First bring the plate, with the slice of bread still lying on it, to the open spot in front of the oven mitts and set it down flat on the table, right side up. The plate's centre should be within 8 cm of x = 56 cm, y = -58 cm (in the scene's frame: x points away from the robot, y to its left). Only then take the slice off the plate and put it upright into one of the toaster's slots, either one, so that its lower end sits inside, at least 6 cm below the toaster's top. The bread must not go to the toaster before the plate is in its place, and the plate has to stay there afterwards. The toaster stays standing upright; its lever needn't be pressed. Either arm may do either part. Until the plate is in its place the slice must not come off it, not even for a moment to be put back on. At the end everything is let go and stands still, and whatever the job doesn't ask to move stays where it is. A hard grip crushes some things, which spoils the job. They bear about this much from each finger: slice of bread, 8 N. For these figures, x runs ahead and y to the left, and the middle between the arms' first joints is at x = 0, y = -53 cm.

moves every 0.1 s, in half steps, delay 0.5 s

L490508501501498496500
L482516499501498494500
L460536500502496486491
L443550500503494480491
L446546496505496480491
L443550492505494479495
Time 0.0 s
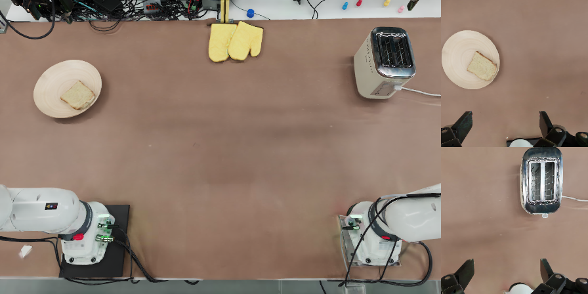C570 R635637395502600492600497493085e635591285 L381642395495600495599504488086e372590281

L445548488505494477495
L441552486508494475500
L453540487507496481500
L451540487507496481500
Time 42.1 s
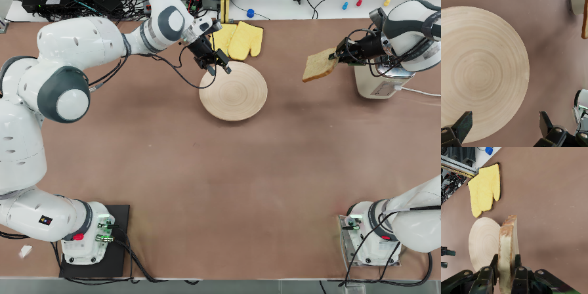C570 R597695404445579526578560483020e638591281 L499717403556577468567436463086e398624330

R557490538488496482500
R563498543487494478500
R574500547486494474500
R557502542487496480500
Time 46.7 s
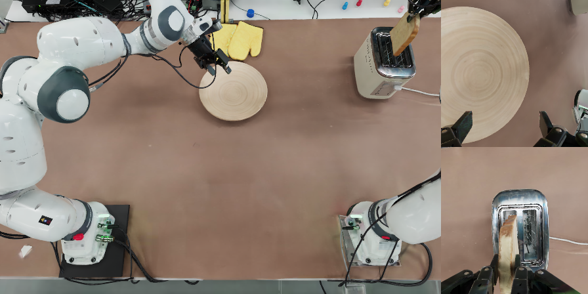C570 R663677430502600502600498493020e630602312 L499717403556577468567436463086e398624330

R494500499
R494500499
R494500499
R494500499
R494500501
R494500501
R494502501
R494502501
R494508501
R494514501
R492518501
R492522501
R492526503
R492530503
R492536503
R492540503
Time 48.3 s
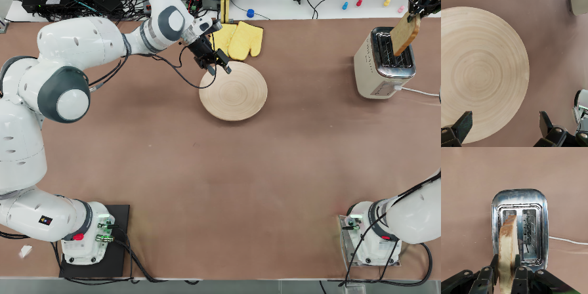C570 R663677429502600502600498493020e630602312 L499717404556576468567436463086e398625330

R492548503503500505500
R490552503505500505500
R490564503505500505500
R488572502505500507500
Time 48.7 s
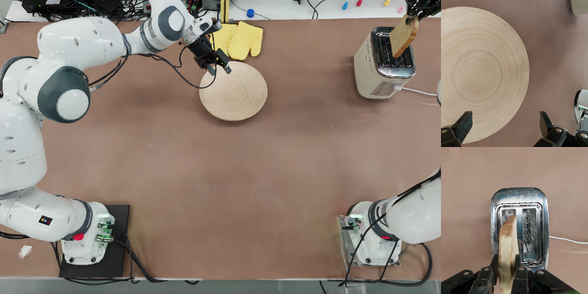C570 R663680429503600500600497493020e629603313 L499717404556576468567436463086e398625330

R488582502505500507500
R490582503505500507500
R490570503505502505500
R488560500505502505500
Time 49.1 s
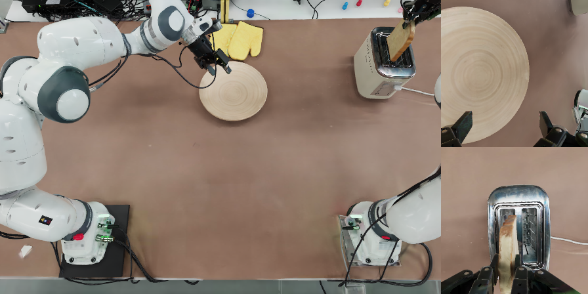C570 R663686429503600500600497494020e629604315 L499717404556576468567436463086e398625330

R488548500505502505500
R488542500507502505500
R488536500507502507500
R488532500507500507500
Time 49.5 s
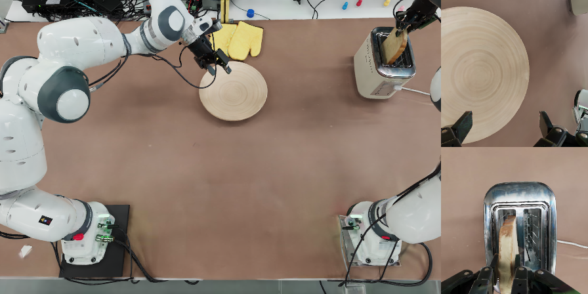C570 R663697430503600499600497494020e628605316 L499717404556576468567436463086e398625330

R490526501505500507500
R490526501505502505500
R488526502505502505500
R488528502507502505500
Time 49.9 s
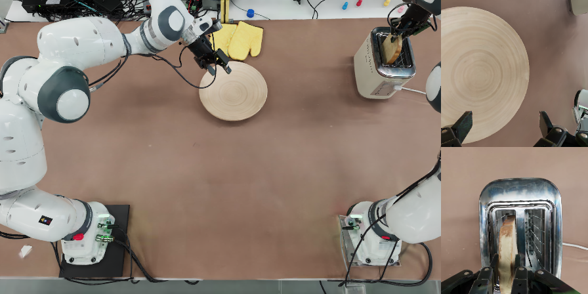C570 R663703430503600499600497494020e628606318 L499717404556576468567436463086e398625330

R488524500507502505500
R488518500507502505500
R488512498505502505500
R488510500505502507500
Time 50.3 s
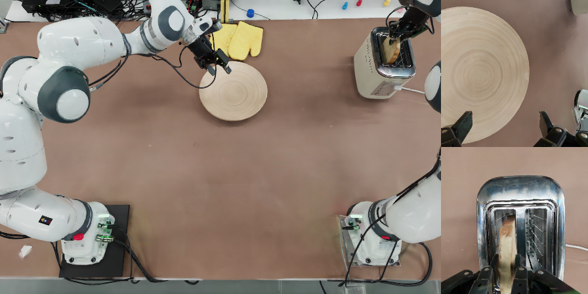C570 R663705429503600499600497494020e627607319 L499717404556576468567436463086e398625330

R488508500505502507500
R488508500505502505500
R488508500505500505500
R488508500505500505500
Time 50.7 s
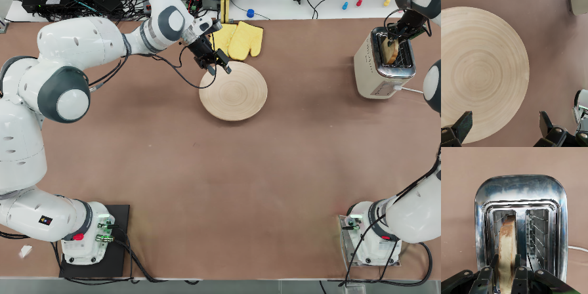C570 R663707430503600500600497494020e627607319 L499717404556576468567436463086e398625330

R488508500505500505500
R488508500505502505500
R488508500505502505500
R490508499505502505500
R490506499505502505500
R490504497503502505500
R490504497
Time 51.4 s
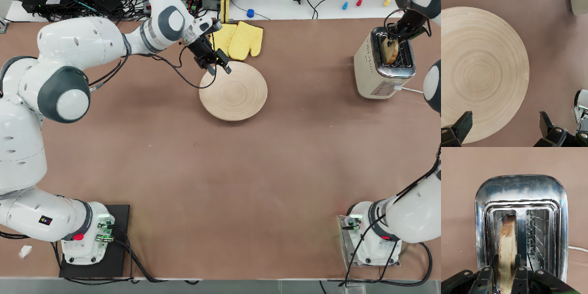C570 R663707430503600500600497494020e627607319 L499717404556576468567436463086e398625330

R490504497
R490504497
R490504497
R490504497
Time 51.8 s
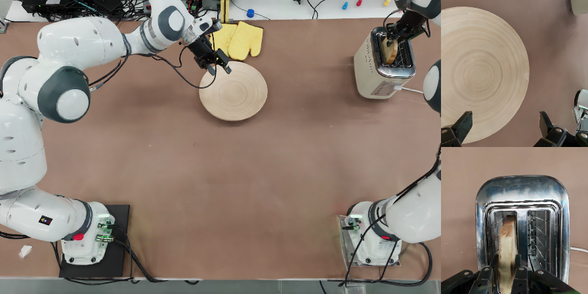C570 R663708430502600500600498494020e627607319 L499717404556576468567436463086e398625330

R492502497
R494500497
R496498497
R496496497
R496496497
R496496497
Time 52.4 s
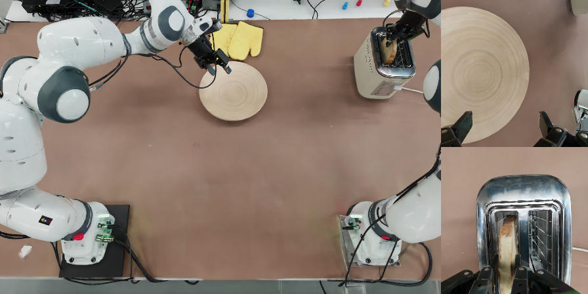C570 R662709430501600501600499493020e627607319 L499717404556576468567436463086e398625330

R496496497
R496496497502498502530
R497494495502498500530
R497494495502500500529
R497496495500500500516
R497496495
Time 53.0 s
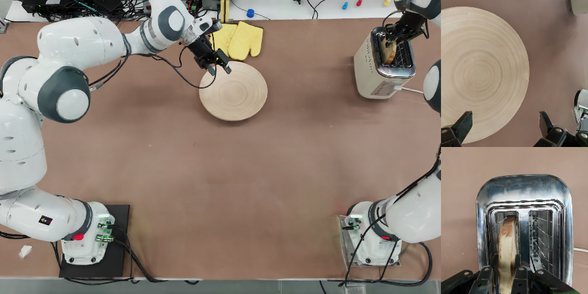C570 R662709430501600501600499493020e627607319 L499717403556576468567436463086e398625330

R499498496
R499498496
R499498496
R499498496
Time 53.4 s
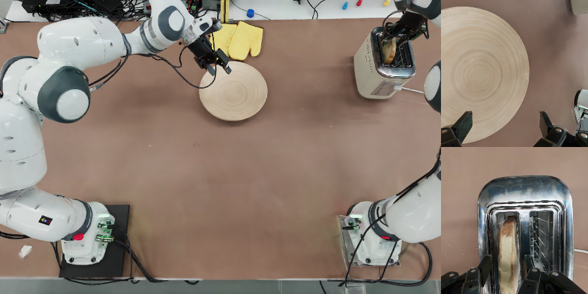C570 R662709430501600502600499493050e627607319 L499717403556576468567436463086e398625330

R499498496
R499498496
R499498496
R501482496500500500514
R501468496500500500514
R501430494500500500528
R501398494498500500516
R503372494496500497521
R508358497497502495509
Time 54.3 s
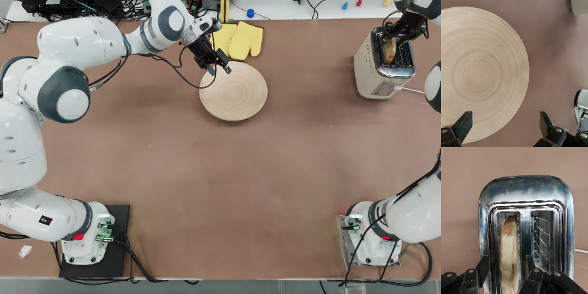C570 R662708430501600502600500493050e628606318 L499717403556576468567436463086e398625330

R514382500497504493507
R516410500495504491500
R518452503495504491500
R518482503493506491500
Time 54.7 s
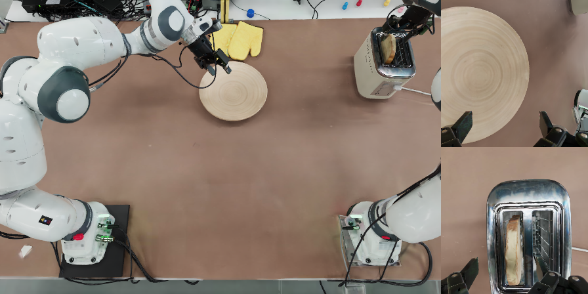C570 R660700430498600504600502494077e629604315 L499717403556576468567436463086e398625330

R518496505493506491500
R518500503493506491500
R518500505493506489500
R520500505493506489500
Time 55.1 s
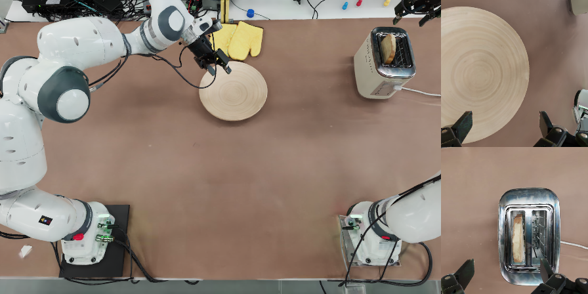C570 R660682429496600505600504496085e631601310 L499717403556576468567436463086e398625330

R518500505493506491500
R517500507493504491500
R517500507495504491500
R517500507495504491500
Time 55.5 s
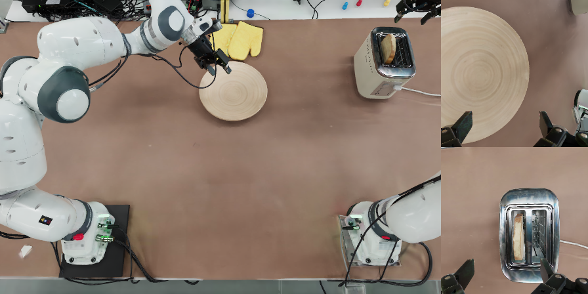C570 R659681429496600505600504496085e631601310 L499717403556576468567436463086e398625330

R517500507495504491500
R517500507495504491500
R517500507495504491500
R517500507495504491500
R515498508495504491500
R513500510497504493500
R509502509497502495500
R507502507
R505502505
